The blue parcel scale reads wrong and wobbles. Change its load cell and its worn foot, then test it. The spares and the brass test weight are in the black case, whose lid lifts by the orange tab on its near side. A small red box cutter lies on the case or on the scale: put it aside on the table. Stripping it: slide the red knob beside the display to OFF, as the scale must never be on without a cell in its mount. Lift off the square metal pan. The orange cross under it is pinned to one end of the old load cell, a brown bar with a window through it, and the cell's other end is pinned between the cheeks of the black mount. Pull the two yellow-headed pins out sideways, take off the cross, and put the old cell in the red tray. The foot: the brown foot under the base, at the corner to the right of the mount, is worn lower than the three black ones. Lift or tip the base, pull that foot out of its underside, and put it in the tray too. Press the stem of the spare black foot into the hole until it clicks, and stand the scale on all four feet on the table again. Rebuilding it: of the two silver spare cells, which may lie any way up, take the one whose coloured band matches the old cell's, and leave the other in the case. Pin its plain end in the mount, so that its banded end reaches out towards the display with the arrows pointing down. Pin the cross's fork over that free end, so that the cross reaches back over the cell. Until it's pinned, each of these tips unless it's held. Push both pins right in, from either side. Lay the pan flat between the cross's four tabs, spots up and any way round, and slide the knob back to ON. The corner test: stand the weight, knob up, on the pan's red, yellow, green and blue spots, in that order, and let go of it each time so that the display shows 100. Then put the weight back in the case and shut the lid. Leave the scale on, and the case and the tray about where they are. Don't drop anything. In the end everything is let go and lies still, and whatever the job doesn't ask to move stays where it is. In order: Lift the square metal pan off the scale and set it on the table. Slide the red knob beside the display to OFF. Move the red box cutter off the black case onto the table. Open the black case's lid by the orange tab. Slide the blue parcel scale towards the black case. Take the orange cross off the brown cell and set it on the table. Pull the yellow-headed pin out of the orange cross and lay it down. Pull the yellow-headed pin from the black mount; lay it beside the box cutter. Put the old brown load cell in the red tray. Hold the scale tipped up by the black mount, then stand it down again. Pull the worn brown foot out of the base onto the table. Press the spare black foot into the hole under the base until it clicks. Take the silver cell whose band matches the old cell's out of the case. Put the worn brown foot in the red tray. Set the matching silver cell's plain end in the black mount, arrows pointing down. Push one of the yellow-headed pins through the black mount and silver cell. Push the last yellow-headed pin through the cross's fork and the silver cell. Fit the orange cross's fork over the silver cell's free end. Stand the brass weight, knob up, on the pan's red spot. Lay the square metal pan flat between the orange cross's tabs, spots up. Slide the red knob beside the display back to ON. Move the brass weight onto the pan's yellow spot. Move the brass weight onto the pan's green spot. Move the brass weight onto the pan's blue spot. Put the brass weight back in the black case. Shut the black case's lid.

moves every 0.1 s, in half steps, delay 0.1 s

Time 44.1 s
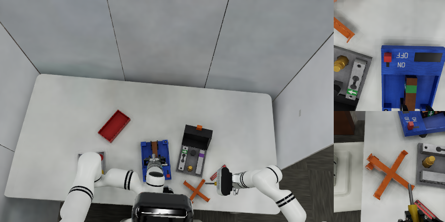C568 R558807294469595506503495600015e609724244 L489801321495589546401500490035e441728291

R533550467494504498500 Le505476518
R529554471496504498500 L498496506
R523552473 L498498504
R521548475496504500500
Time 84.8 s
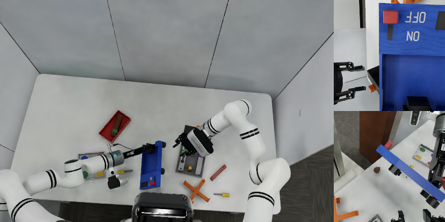C568 R513774323448583481435477573037e577716292 L485787328572556540439580499033e387710274

R510530506519474477500 L499524514502500538490
R508528508519474477500 L501526514502500538490
R508528508519474479500 L501524514502500538490
R508528508519474479500 L503524512500500538490
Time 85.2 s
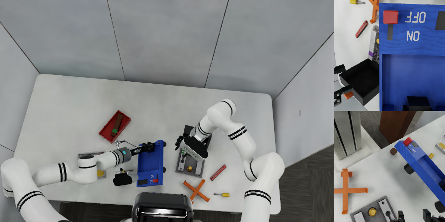C568 R516781323467593484419481556037e573714294 L484793331553574541419559498033e394709283

R510528508519474477500 L503524512502500538490
R506528508519474479500 L503524514502500538490
R506530508519474479500 L503524514502500538490
R508532508519474479500 L505522514502500538490e596510540
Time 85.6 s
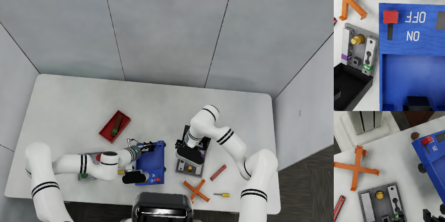C568 R519787324486599492408490537037e569714296 L483799334530586542406534497033e409708295

R504546508515478483500 L504520510501500534490e587512528
R502562506509484488500 L504520506501500528490
R500564502508490492500 L504516506501500526490
R500560500504496496500e487538483 L502530506501500522490
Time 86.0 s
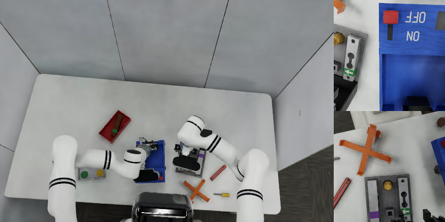C568 R521798325499600500402499522037e565717295 L483803336509590542401512496033e426710301

R498560500 L502548506501502520490
R496538500 L498558502501500514490
R496512500 L504558498
L504542496e503540480
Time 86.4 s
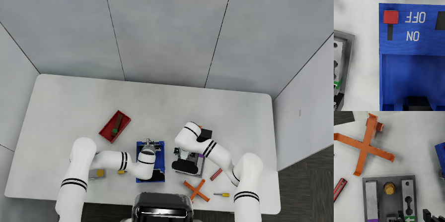C568 R521807324500600501402500521037e563722293 L483813337499590543400500496033e436714300

L498526498e495532484
L496514500500500500514
L494504502500500500514
L494500502500500502511
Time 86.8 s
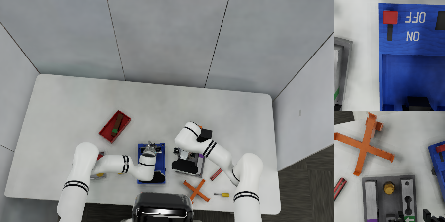C568 R520807325500600501402500521037e563722293 L484817337499591543400501496039e437719298

L494500504
L494500504
L496500502
L496500502
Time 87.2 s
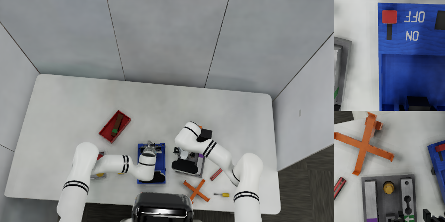C568 R520807325500600501402500521037e563722293 L484818337499591542400500497046e437719298

L497474488
L499446474500502500500
L497458484
L487462481498512504500
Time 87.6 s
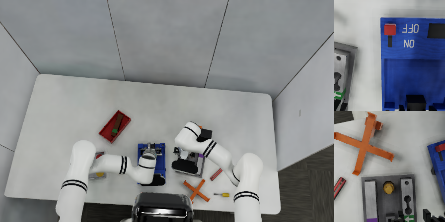C568 R520807325500600501402500521037e563722293 L484812333500591542400501498046e435717299

L488454460492522508500
L491466474494516506500
L487484485496518506492e480488503
L485492473492530508492e476490501
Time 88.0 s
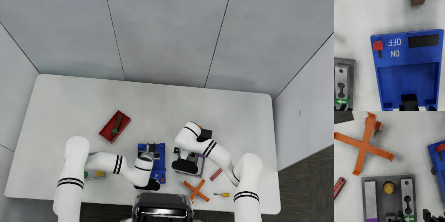C568 R520807325500600501402500521037e563722293 L483805327501592538401497511045e432712301

L483496467490532508495
L485494471490530508500
L485494469490530508500
L487494469490532508500
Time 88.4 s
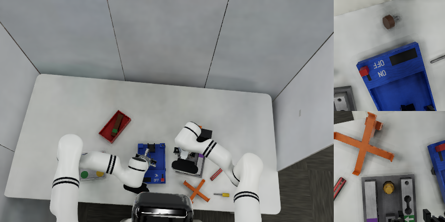C568 R520807325500600501402500521037e563722293 L480804319504595531407492535039e428708302

L487494469490532508500
L487494469490532508500
L489496468490532508500
L491496468490532508500e494496500
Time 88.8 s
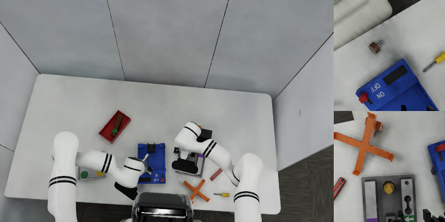C568 R520807325500600501402500521037e563722293 L478803312504597523419490558039e426704303

L496500464490532508500e502502500
L498506460488530511500
L506508456488532511500
L514510455490532508500
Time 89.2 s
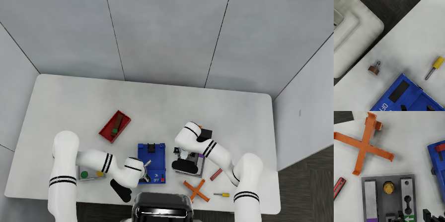C568 R520807325500600501402500521037e563722293 L477803304502599514437490577039e427704303

L516514453490534508500e530518499
L516514453488534509500e532522497
L516514451488532509500
L516512457490530508500
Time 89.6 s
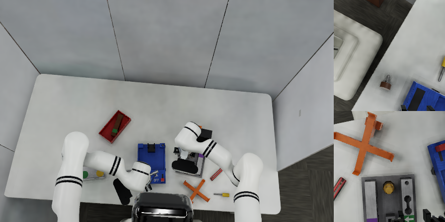C568 R520807325500600501402500521037e563722293 L480806295499600507459493591039e433706303

L509510472494520506500
L507508478494514504500
L505506478494516504500e516518493
L507506478496514504500e516518493
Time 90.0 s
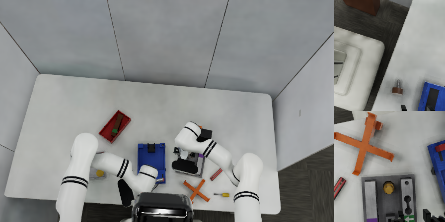C568 R520807325500600501402500521037e563722293 L483807289495600502474497596039e439707303

L505508480496512504500
L503504486496510502500
L502502490498508502500
L502504490498508502500
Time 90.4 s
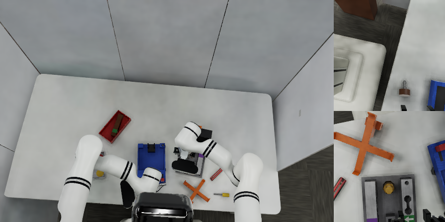C568 R520807325500600501402500521037e563722293 L484808286494600500482499598039e442709302

L501504488498508504500
L502504490498506504500
L502504492498506502500e504514494
L500502496e498512496
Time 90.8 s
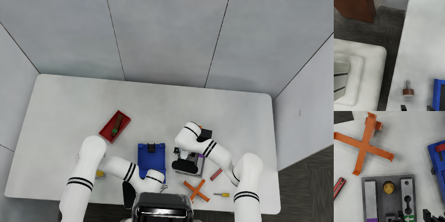C568 R520807325500600501402500521037e563722293 L484809284492600499487500599039e444710302

hold
hold
hold
R500524492 L488522497
R497546486 L478546493500498502500
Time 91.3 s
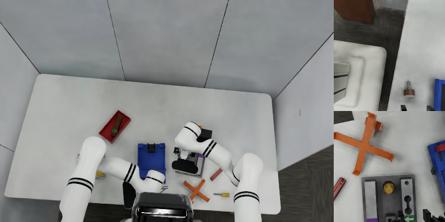C568 R520808325500600502402500521037e562723292 L484810283491600499488500599039e444712301

R497552482 L480550491
R495546488 L488544493498498498500
R498540492 L492538494e481540481
R498534494 L494534496e485540479
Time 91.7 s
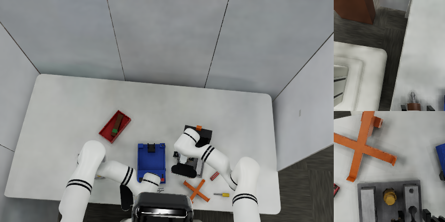C568 R520817323500600502402500521037e562727290 L480819283491600499487500599039e441717299

R498518496500498500475 L498520494498498500472
R498506498500498500475 L500506496498500500472
R498500500500500500485 L502500498500500500483
R500500500500500500490 L502500498500500500489
